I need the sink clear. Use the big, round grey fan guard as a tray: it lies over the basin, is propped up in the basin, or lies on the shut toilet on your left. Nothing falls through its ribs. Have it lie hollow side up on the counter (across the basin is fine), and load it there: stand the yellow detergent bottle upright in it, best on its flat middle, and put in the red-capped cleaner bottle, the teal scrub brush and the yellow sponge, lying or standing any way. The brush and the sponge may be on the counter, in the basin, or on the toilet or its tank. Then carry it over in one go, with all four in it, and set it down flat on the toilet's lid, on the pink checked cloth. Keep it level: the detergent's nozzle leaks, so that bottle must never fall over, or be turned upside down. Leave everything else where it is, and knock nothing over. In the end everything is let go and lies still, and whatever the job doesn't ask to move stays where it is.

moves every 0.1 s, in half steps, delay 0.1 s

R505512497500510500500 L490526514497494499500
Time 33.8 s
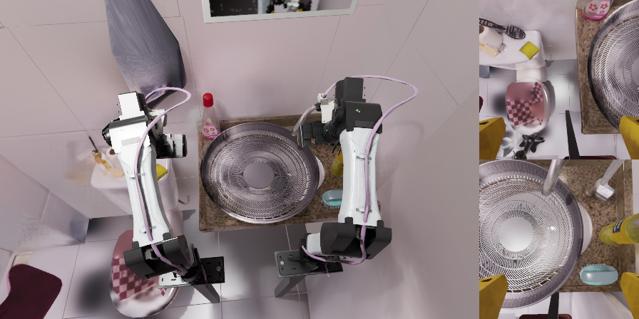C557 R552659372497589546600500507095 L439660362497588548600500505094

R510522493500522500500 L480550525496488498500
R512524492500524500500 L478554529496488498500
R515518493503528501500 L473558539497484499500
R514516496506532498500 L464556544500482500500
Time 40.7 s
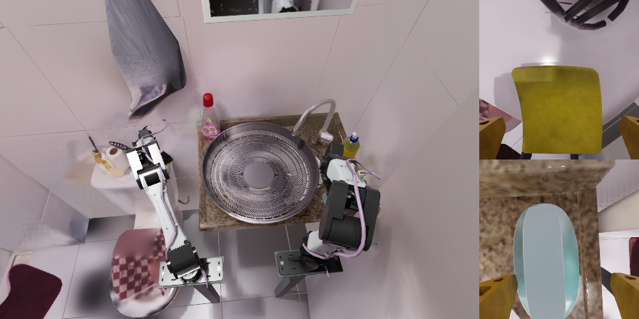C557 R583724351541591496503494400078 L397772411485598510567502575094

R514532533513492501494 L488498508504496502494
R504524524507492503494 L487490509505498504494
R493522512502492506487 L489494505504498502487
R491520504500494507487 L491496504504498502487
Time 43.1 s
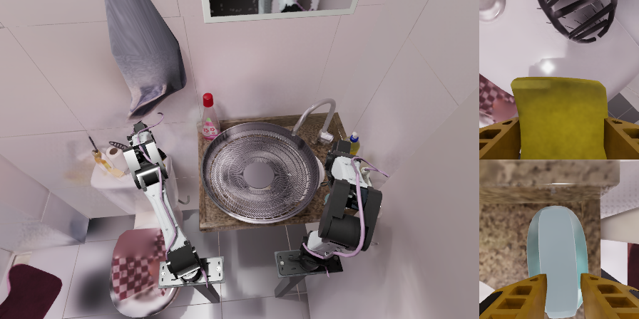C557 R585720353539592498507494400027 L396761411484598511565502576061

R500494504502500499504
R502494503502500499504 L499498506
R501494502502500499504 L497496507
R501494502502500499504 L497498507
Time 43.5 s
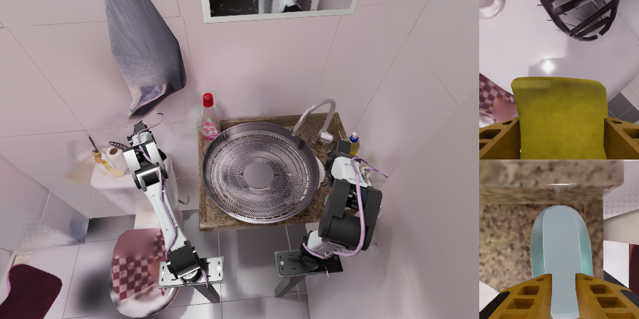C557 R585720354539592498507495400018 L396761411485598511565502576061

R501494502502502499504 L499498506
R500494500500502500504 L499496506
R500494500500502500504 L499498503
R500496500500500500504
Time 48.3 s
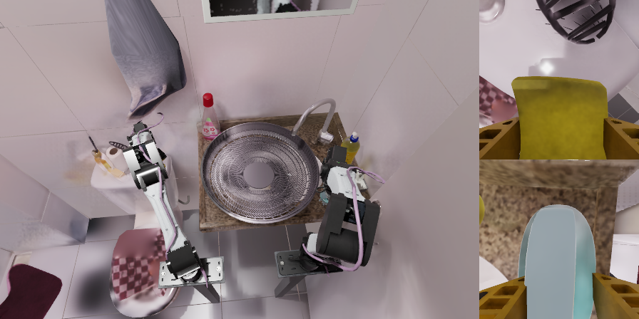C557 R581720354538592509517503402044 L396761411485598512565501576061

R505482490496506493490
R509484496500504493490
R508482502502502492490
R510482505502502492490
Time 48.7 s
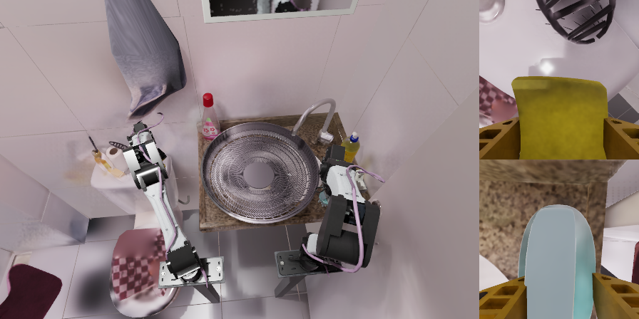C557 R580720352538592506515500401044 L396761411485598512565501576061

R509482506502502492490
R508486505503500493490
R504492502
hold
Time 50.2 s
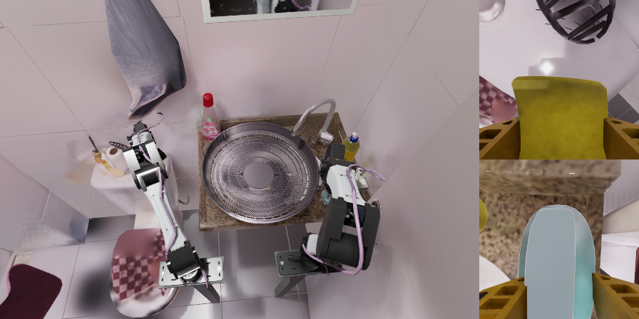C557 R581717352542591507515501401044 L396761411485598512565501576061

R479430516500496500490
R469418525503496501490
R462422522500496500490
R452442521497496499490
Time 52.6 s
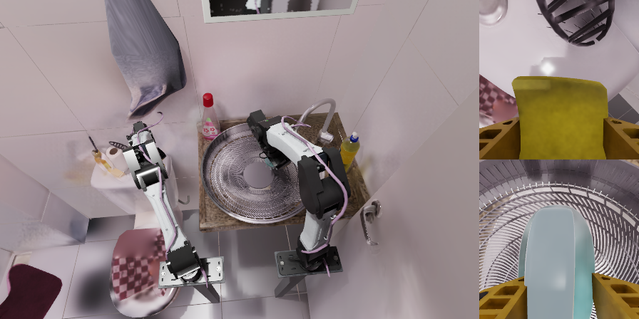C557 R530708389536590525549505413044 L395760412484598512565502576060

R453516552503490501490 L502504499
R443520563503488501490
R453518549503490501490
R457520547501488502490
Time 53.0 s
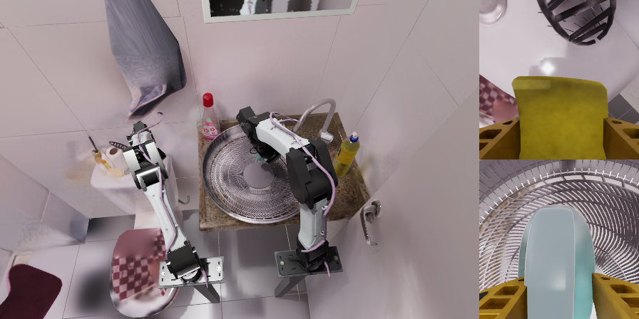C557 R522711397534590529554507416044 L395761411484598512565502576060

R454518551500486500490
R442522566501484502490
R453522549499486503490
R454528546498486501490
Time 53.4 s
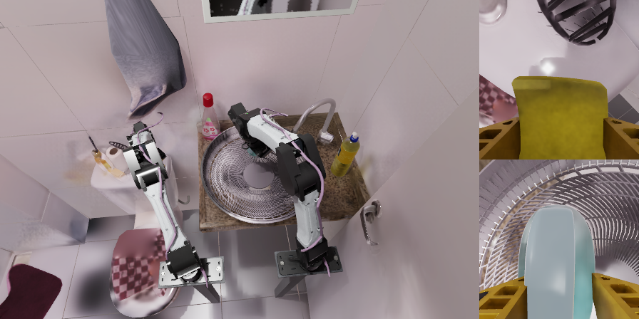C557 R514713405532589532559508420044 L395761411484598512565502576060

R453528549497486502490
R453528549498486504490
R465540530495488503490
R478546514495492503490
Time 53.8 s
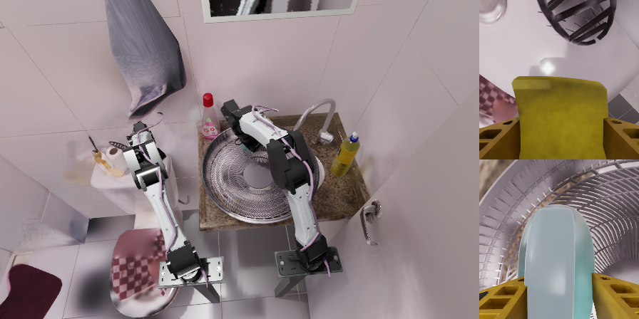C557 R508715413530589535563510423044 L395761411484598512565502576060

R483548511495496503490 L511482491
R487550509498496504490 L521464481500502500490
R489540505 L538444466500504500490
R489530502 L545414471507506503490
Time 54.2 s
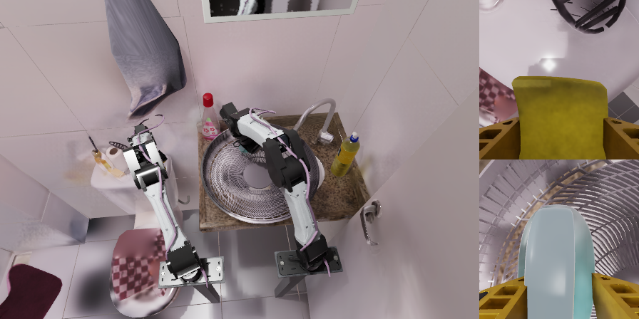C557 R506721415529589535565508425044 L397763407486599507565504576060

R492524498 L546394490513506506490
R493524497495498503537 L546388501517506508490
R494524494495498503537 L547398496514506507490
R496524493494498502523 L553408482510506505490
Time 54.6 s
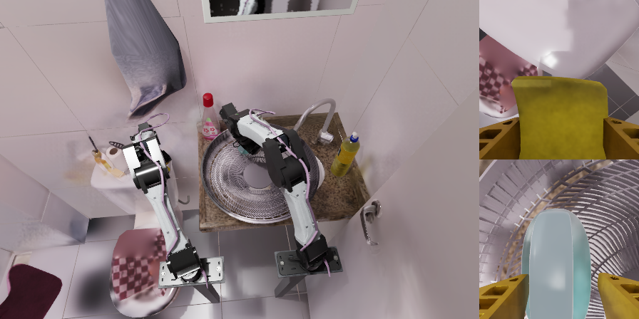C557 R506722415528589537565510425068 L405752402486599508568503574060

R497524492492498503500 L535432487508504505490
R498520494494500502500 L536430489508502505490
R498514494 L541426486505502504490
R501506497 L555416474502504503490
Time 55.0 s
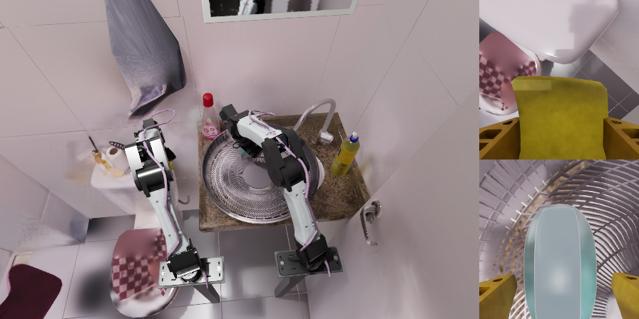C557 R505724415527590535566509425079 L412743399485598511570503572060

R493470485 L571394473504506502490
R487436473 L582382468503506505490
R513428461505504490505 L581390467502506503490
R542418458514510484505 L575404466499504503490
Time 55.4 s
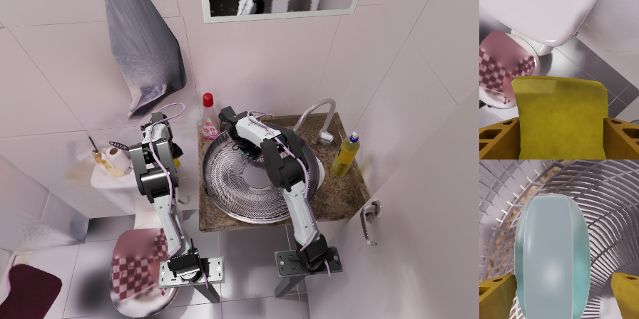C557 R504725412528591532567505426080 L423730397484598513573503568060

R571414459522514479500 L566420462497502502490
R566426477521514481500 L540446467
R568436480522514479500 L545446471498500504490
R577444479523514476500 L552438474
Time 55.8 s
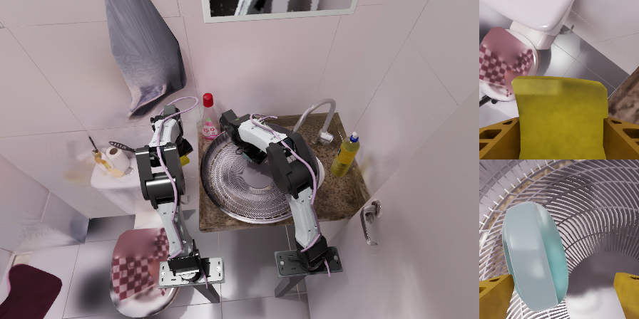C557 R510718404535587534565503424084 L433721393484598511575505566060

R591446465525516472500 L566426477503502505490
R569442482525514479500 L551434484505502504490
R565436487527514480505 L553438482505502504490
R571436485529514479505 L556446480503500505490
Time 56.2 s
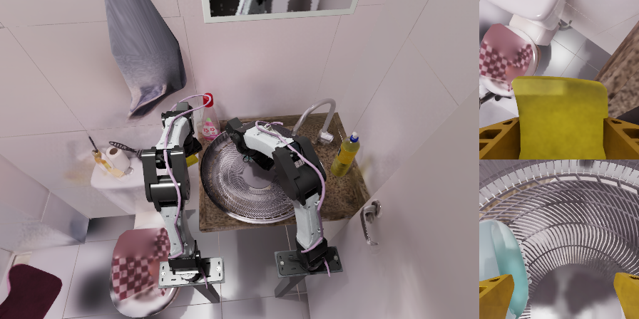C557 R519716397546581535563498422085 L442715391483598510578507563060

R588440467528516473500 L570444476504502507490
R571442478525514479500 L557448482506500506490
R572438482526514478500 L556454480508500505490
R577440479527514475500 L557462478506498506490
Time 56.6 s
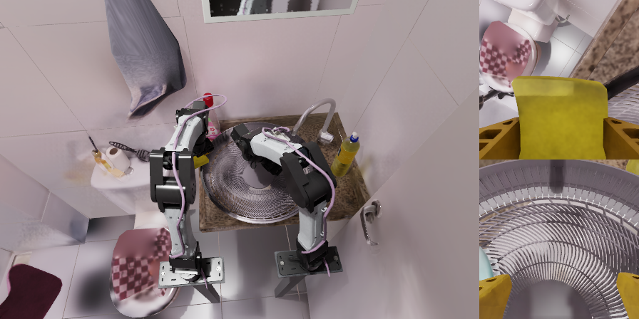C557 R528713392555574538560497420088 L453712389481598509580509560060

R591440465526516471500 L568468473506500506490
R573444477524514478500 L554472477505500504490
R572438482525514477505 L553482475
R577438483526514474505 L551492472505498504490
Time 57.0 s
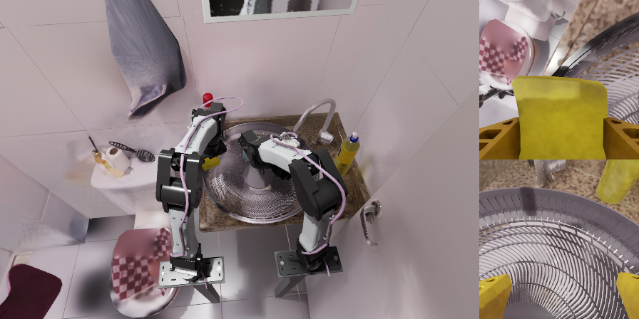C557 R538710386564566540556496417089 L464711386480597510581511557060

R592436474526516471500 L562502467503498505490
R574442481524514475500 L550500470
R572434489524512475500 L549508473504500502490
R577432493524512470500 L545522473503498505490
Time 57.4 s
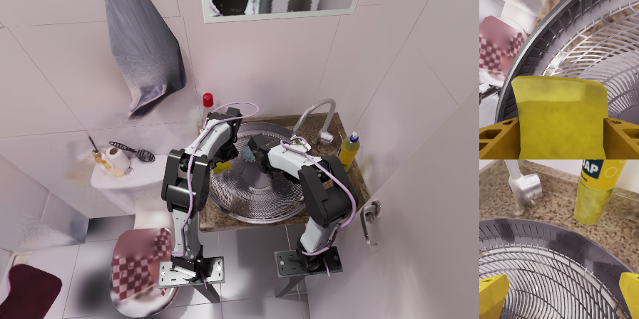C557 R549706382572557540550496414093 L474713383479597510582512555060

R595428489522514467500 L551536469
R574434493520512473500 L542526477
R565432498520510473500 L540540481502498503490
R565432501520510473500 L536552482502498503490
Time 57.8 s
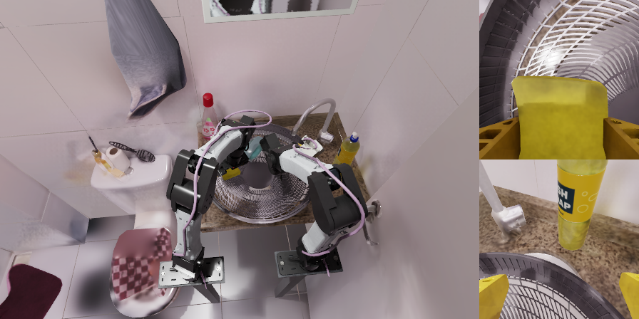C557 R560701380580546539545496411093 L483717379478597511583513554060

R564436496517510475500 L533556481
R549442499516508480500 L525556484
R525450503514504484500 L518550491
R514462503511504488500 L505546497
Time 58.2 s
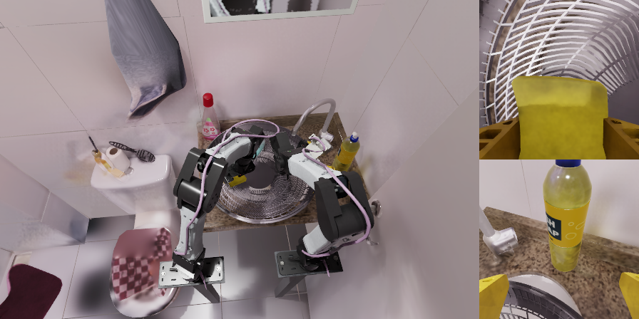C557 R567696380584538539543496410093 L488726376477597510583515554060

R513466499511506491500 L501544497
R512468497509506492500 L500528500
R512470497510506493500 L500514500
R509472496508506495500 L499504498501500502526
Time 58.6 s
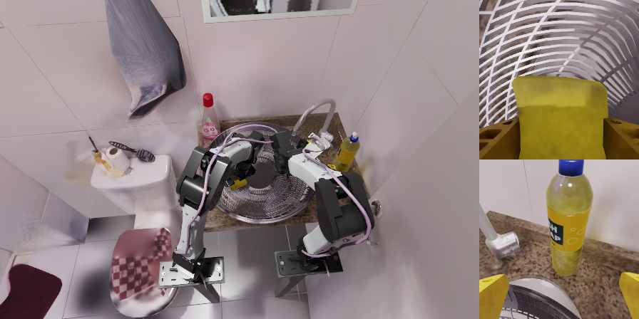C557 R567695380585536539543496410093 L488731376477597510582514555060

R508478497508504497500 L500504496501500502526
R504486500 L498504494499500503516
R503492501 L498502494
R499496503 L496502493
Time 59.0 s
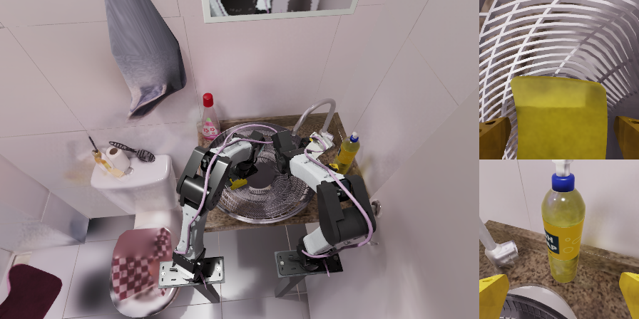C557 R568692379586533538541498409093 L488732377477597511582513555085

L497502495
L503472493
L512440492501500502500
L513434494
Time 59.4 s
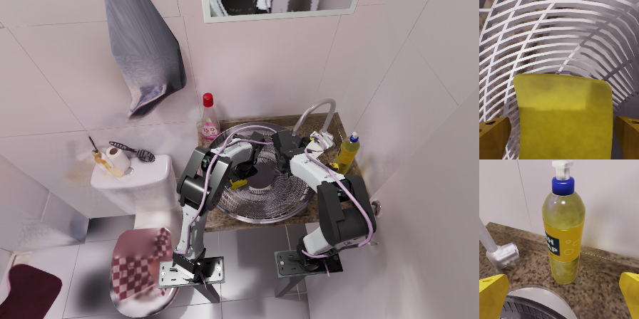C557 R568692380586533538541499409093 L488732375475596510582515555085

L503418519516506502500
L484410539525510505500
L477410546528512506500
L475406557533514507494
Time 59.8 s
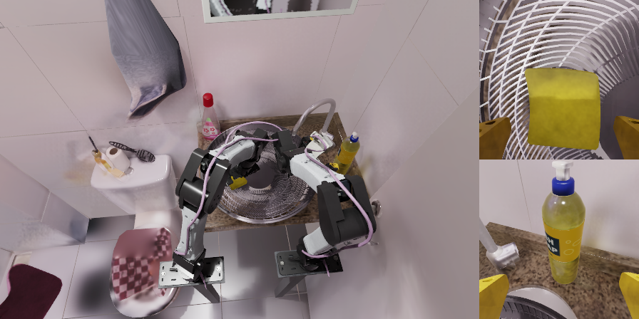C557 R568692380586533538541498409093 L489726376474596513583515554085

L472404563536516508494
L470410567536514508500
L470404574538516507500
L471398576540516507500
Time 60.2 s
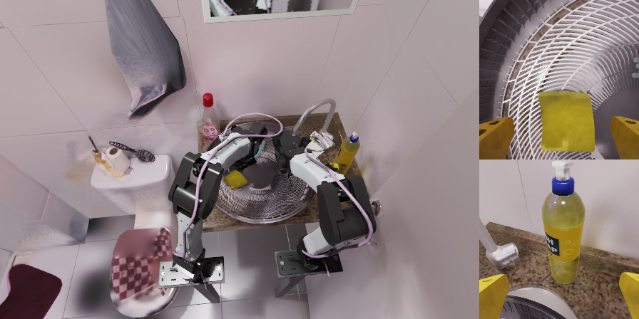C557 R568692380586533538541498409093 L485715382470591528586513549079

L475396576539518506500
L473390577542518506494
L473386579545518507494
L475392576544516505500
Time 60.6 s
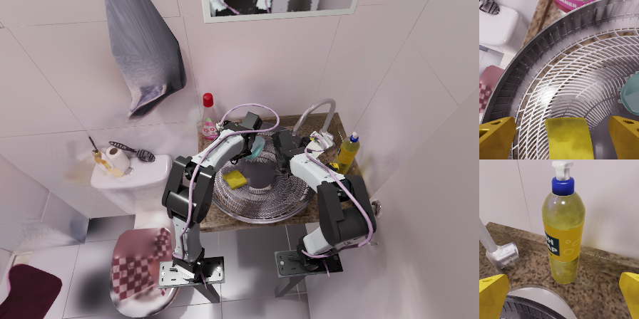C557 R568692380586533538541498409093 L481706391469585543589510544075

L473390577545518507500
L473388579547518506500
L474392574545518507500
L473392572545516507500
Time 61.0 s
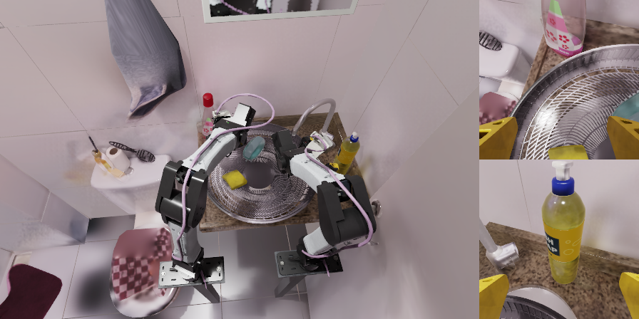C557 R568692380586533538541498409093 L477696400470576558592507538074

L474398567542516506500
L475404561538516507500
L479412552534514504500
L485418543531512504500
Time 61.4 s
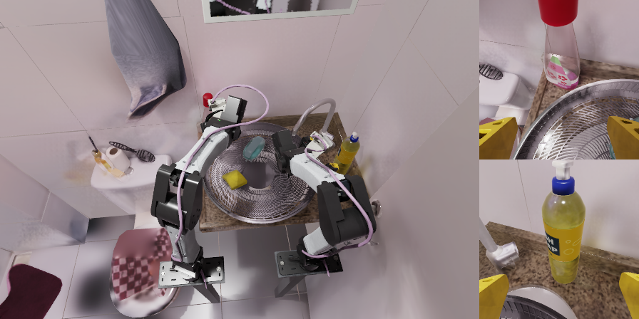C557 R568692380586533538541498409093 L473687408471566569594506533074

L491422537529512500500
L493424533528510499500
L492428529527510497500
L493430526524510496500
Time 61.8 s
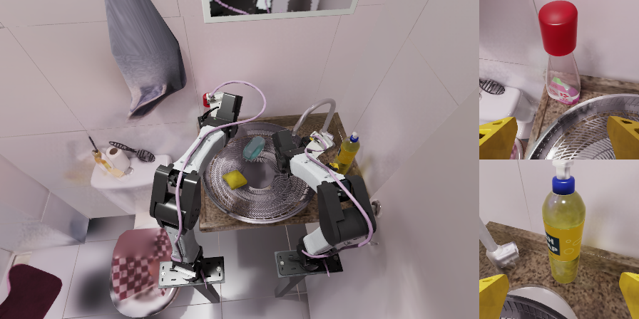C557 R568692380586533538541498409093 L472683412472561574595507530074

L495432525524510496500
L496434524524510496500
L496434524524508496500
L499438520521508496500
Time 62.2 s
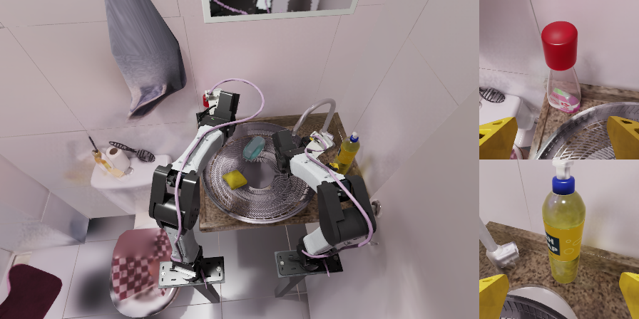C557 R568692380586533538541498409093 L471681415473557577596507529074

L498442516520506494500
L499446513517506494500
L500446512517506494500
L499446510517506494500
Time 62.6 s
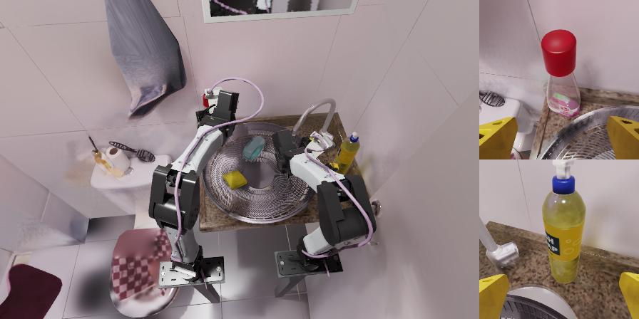C557 R568692380586533538541498409093 L470680415473556578596507528074

L499448510517506494500
L499452510516504495500
L502466506511504495500
L503484505
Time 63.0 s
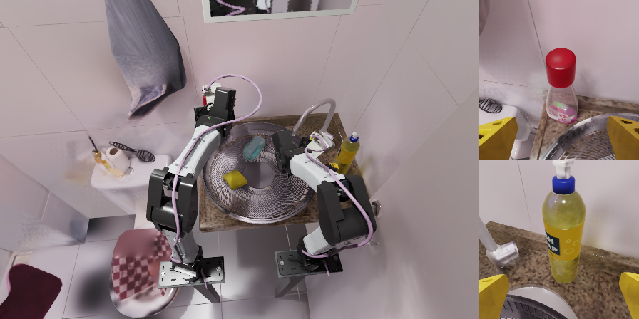C557 R568692380586533538541498409093 L470675416475552582596503527074

L502496503
hold
hold
hold
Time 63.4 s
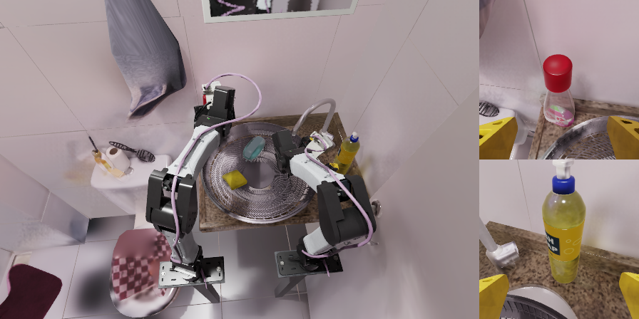C557 R568692380586533538541498409093 L470673417477551583597502525074

R520508506502500496500
R542516513503500491500
R565526520506500487500
R573524529506496484500
R559512536510494486500
